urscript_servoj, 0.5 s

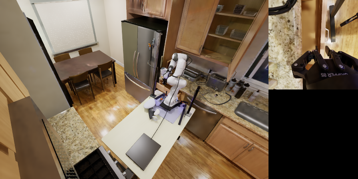R joints 18 21 25 -146 -57 150 13, 286 270 -10, 14 -24 -96, -98 13 -17, 33. Camera -1413 -451 1382, 58 49 -65, 65 -76 0
servoj([0.3134, 0.3601, 0.4449, -2.5525, -0.9913, 2.6176, 0.2342])
rq_move(161)

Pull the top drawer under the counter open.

servoj([0.4331, 0.6268, 0.2754, -2.4024, -1.2645, 2.6806, 0.4628])
rq_move(93)
